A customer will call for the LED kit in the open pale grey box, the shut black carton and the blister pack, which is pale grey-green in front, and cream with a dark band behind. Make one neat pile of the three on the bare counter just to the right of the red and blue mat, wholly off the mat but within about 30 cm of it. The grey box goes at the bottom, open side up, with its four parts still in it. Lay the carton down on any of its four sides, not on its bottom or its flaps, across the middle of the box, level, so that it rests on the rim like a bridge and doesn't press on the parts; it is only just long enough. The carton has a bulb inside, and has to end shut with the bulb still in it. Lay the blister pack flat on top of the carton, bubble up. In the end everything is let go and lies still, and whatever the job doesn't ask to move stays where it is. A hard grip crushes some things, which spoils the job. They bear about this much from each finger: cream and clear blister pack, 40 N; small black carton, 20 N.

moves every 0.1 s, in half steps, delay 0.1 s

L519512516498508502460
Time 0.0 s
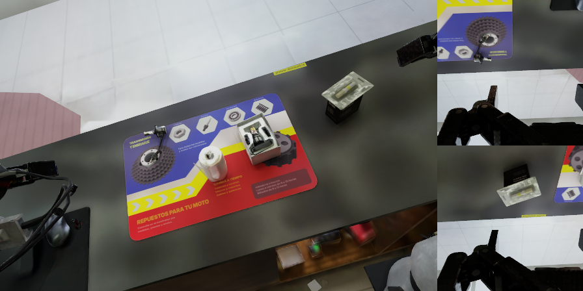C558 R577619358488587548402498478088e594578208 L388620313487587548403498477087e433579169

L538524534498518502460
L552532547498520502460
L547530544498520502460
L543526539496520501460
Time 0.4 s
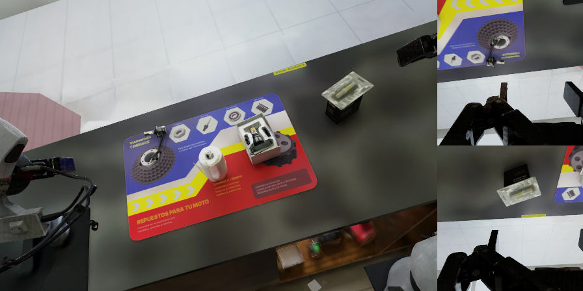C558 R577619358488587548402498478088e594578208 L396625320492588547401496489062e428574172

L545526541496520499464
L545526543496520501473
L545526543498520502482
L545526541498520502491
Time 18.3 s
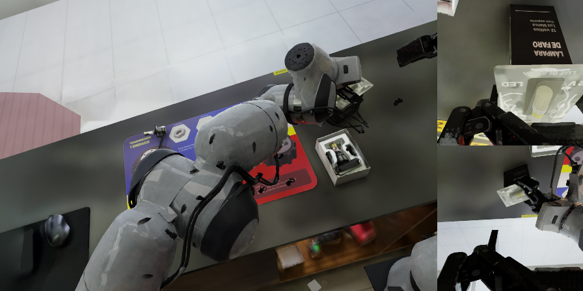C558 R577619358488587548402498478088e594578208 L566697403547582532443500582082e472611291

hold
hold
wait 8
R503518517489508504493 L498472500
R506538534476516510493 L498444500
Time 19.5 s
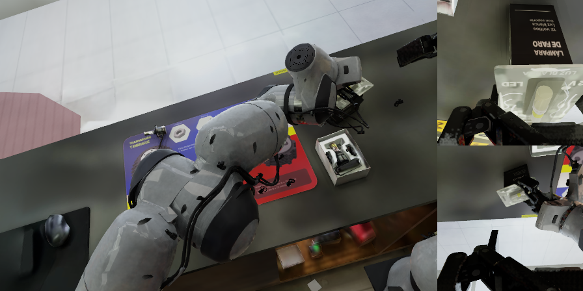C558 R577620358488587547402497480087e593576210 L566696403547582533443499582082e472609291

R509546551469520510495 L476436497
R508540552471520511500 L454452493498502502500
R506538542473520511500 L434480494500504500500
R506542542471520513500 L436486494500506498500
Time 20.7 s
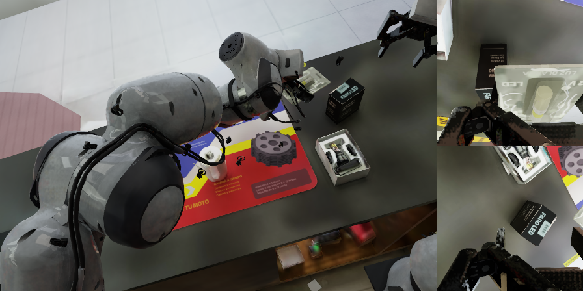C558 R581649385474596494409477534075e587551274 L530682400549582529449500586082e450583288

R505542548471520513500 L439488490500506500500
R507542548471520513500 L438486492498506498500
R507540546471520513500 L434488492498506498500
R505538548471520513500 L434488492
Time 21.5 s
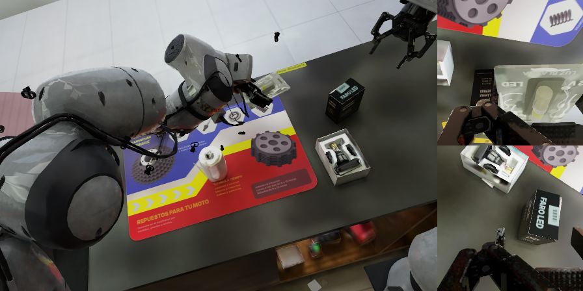C558 R583670404451580465430488571075e589571321 L500678398551582525455500589082e434572284

R505544548471520513500 L440486493
R504544545473520511500 L442486493500504498500
R501524529484510507500 L464490495
R495520517491506504500 L470492496500504500500
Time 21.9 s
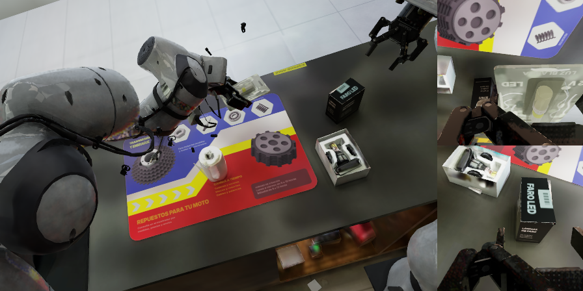C558 R584679412440568459440496580075e593586335 L487677396552582524458500591082e428569281

R492522511491508504500 L474492499
R492536511489508506500 L462490497500504500500
R498528510493506505500 L472492497
R495512505 L494494499
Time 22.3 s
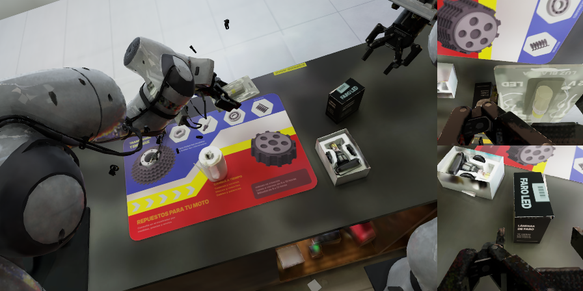C558 R583685413436564457444500583075e595592338 L481676395552582523459500591082e426568280

R490506498 L506496501
R491516494 L506496503
R493518495 L501496504
R494514497 L502496502
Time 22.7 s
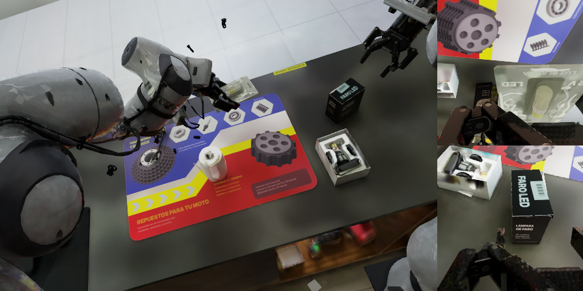C558 R581687413436564458445500583075e595593339 L481675395552582523460500592082e426568279

R494512499
R493512497
R494510497
R498504500
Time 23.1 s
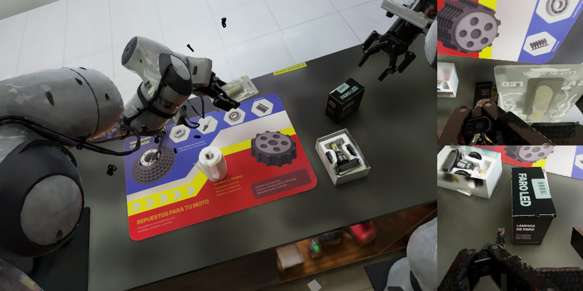C558 R580689412436564458445500583075e594593339 L481675395552582523460500592082e426568279

hold
hold
hold
hold
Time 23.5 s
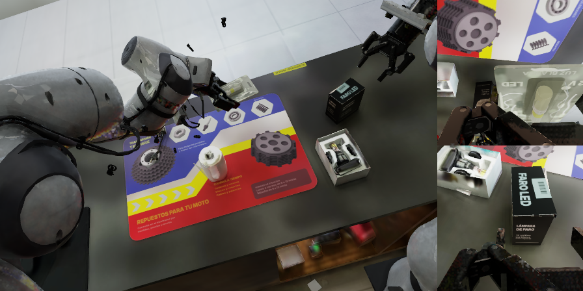C558 R580690412436564458445500583075e595594339 L481675395552582523460500592082e426568279

R494516497492500509494
R487530491486500518494
R485546491483500527495
R485546493482500529500
R480536490485500526500
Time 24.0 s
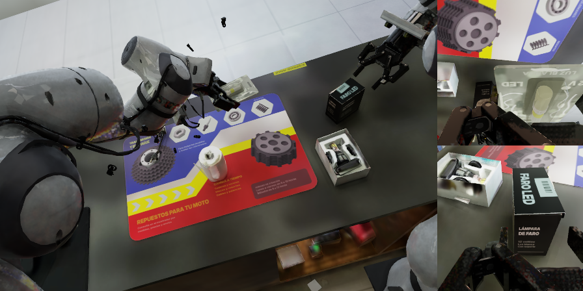C558 R577698409426547451445500584069e599606344 L481675395552582523460500592082e426568279

R474532489488500518500
R481514492495500507500
R483506493
R481504490498500500500
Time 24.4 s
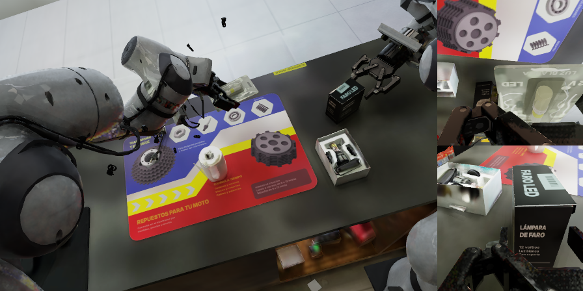C558 R573702407423538449445500584069e601615346 L481675395552582523460500592082e426568279

R476512485
R485510493
R493504495
R491502492
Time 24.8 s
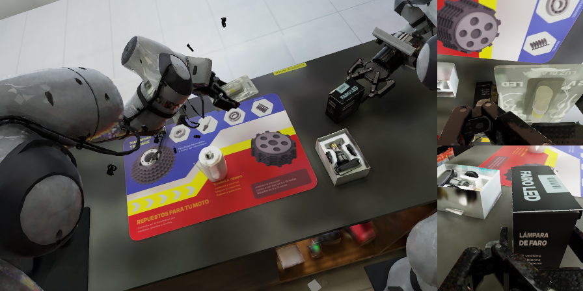C558 R570704405423537449445501583069e600613346 L481675395552582523460500592082e426568279

R487506491
R485508493
R487506493
R491504492
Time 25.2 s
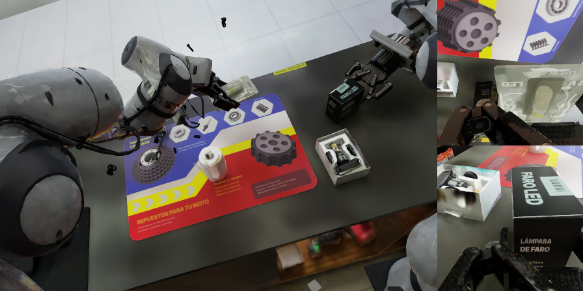C558 R567705404423537449445501583069e599611346 L481675395552582523460500592082e426568279

R495502495502500500494
R498500500502500500494
R498500502500500500495
hold
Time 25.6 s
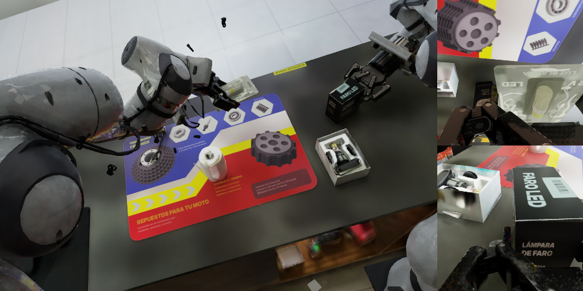C558 R567705403423538449445500583063e598610345 L481675395552582523460500592082e426568279

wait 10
R500500500500500500495
R500500500500500500495
R500500500
R502500500
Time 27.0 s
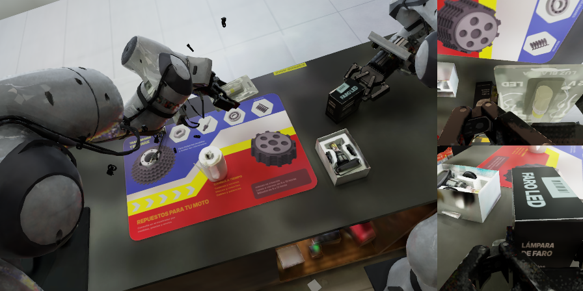C558 R566705403423537449445500583058e598610345 L481675395552582523460500592082e426568279

hold
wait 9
R500500498500500500512
R500500498500500500512
R500500500500500500510
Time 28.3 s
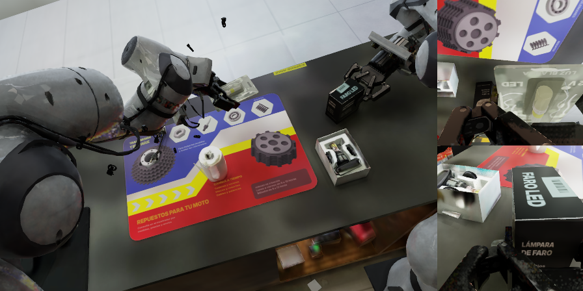C558 R567705403423537449445500583069e598610345 L481675395552582523460500592082e426568279

hold
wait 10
R500500500500500500494
R500500500500500500494
R500500500500500500494
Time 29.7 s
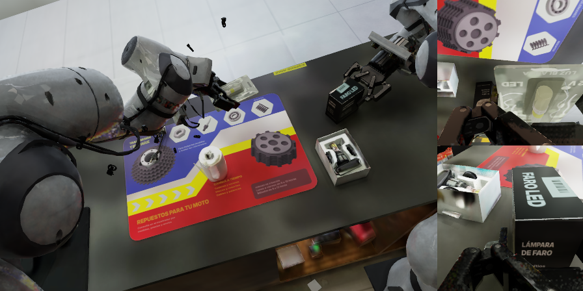C558 R566705403423537449445500583065e598610345 L481675395552582523460500592082e426568279

hold
hold
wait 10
R500500500500500500494
R500500500500500500494
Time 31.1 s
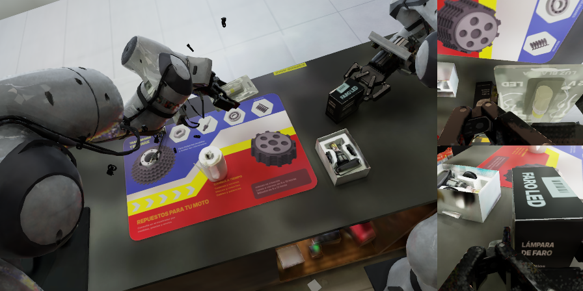C558 R566705403423537449445500583063e598610345 L481675395552582523460500592082e426568279

R500500500500500500495
hold
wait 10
R495494495506500489500
R487490491514500478500
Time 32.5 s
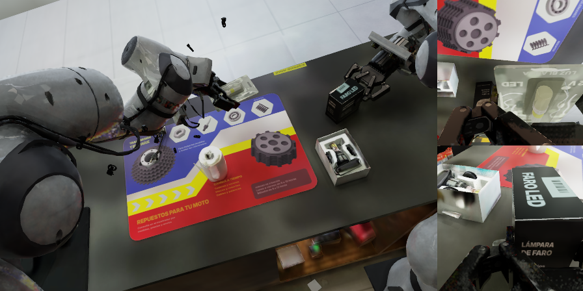C558 R566705403423538449445500584058e597608345 L481675395552582523460500592082e426568279

R480482486520500469500
R477480481520500469500
R481490480522502470500
R481492480522502470500
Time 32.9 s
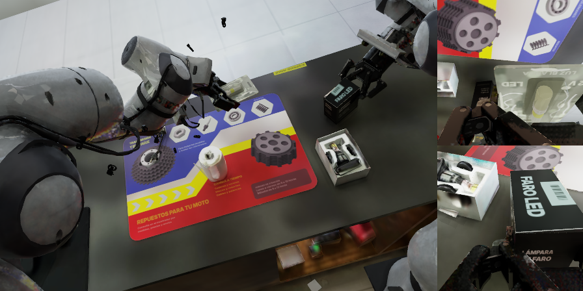C558 R562702401435563457445500583058e587588336 L481675395552582523460500592082e426568279

R479490480520500467500
R479490480520500467500
R481494480520502467500
R481498480520502467500
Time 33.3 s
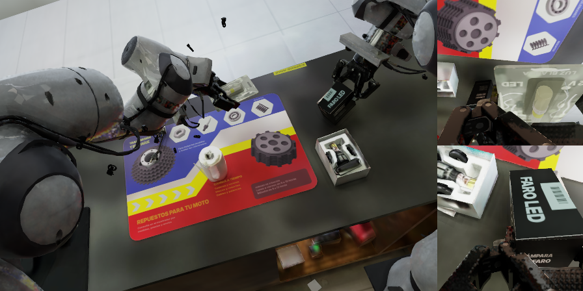C558 R558699398453582469445500583058e578573324 L481675395552582523460500592082e426568279

R481500480520500467500
R479502480520500467500
R483504481522502468500
R483504481520502467500
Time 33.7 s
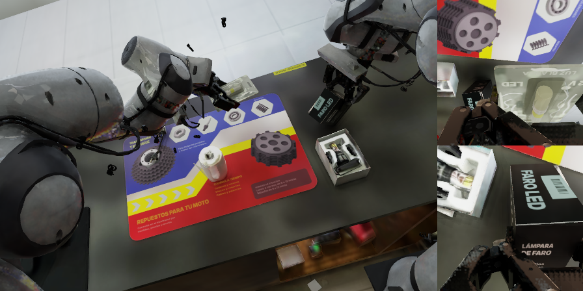C558 R553700395474595483444500583058e572565312 L481675395552582523460500592082e426568279

R483504481520502467500
R485506483520502467500
R485508483522502468500
R485510483520502467500
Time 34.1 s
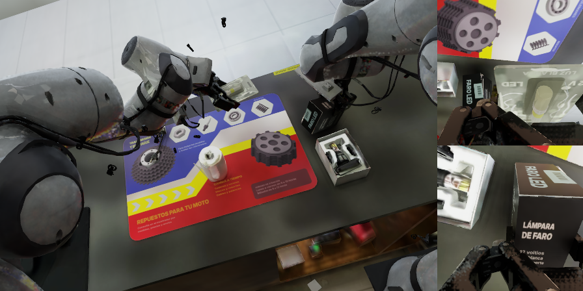C558 R549700393494600497445500583058e568561305 L481675395552582523460500592082e426568279

R487512485520502467500
R490514488520502467500
R490516488522500468500
R488518488522500468500
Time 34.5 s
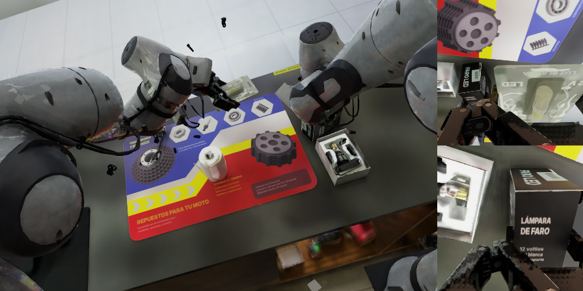C558 R545703390517598512444500583058e563560301 L481675395552582523460500592082e426568279

R495488495517502477500
R502458500509502487500
R509432504
R509430498
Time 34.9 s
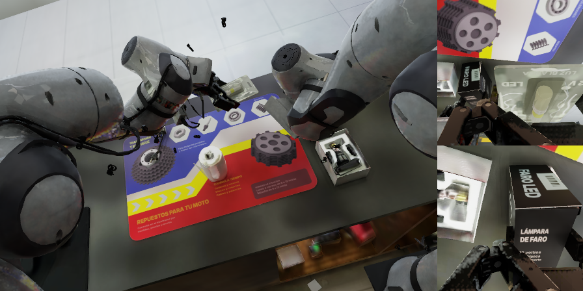C558 R543697389531593522444499583058e561559296 L481675395552582523460500592082e426568279

R503436494
R503438496
R504464499
R505490497
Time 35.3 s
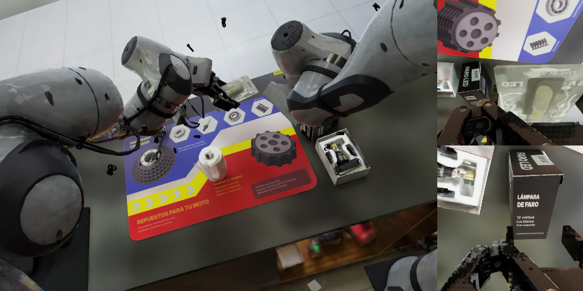C558 R543686389531593522444499583058e568555291 L481675395552582523460500592082e426568279

R503508496
hold
hold
hold
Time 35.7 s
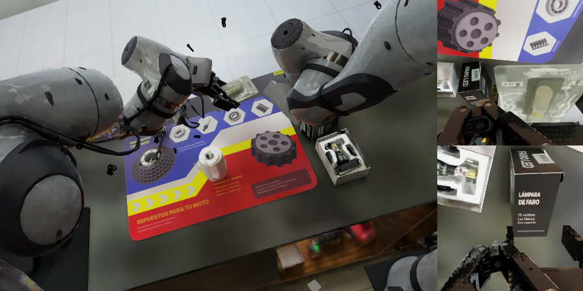C558 R544685388531593521444500583058e568555291 L481675395552582523460500592082e426568279

R502526500498502500517
R502552502496502497517
R499566504496502497514
R497554506498500500505
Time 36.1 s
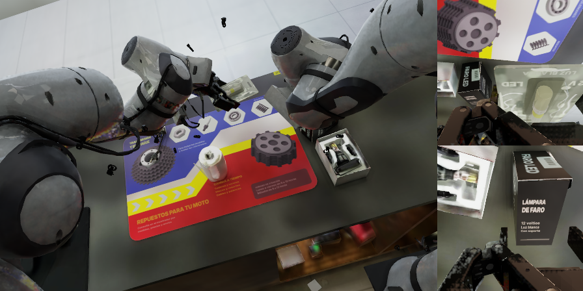C558 R544692388532593520445502583072e565557293 L481675395552582523460500592082e426568279

R498528502
R502522500
R500526500
R498530500
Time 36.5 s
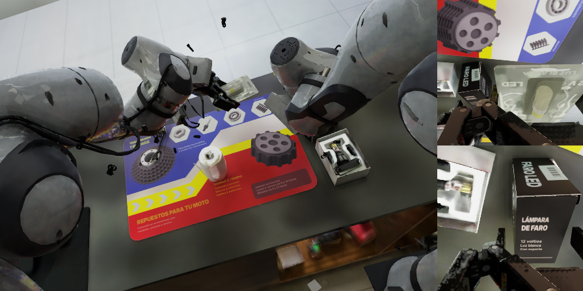C558 R544699389532593519445502583075e560560297 L481675395552582523460500592082e426568279

R498518502
R500510502
R500510502
R500518500
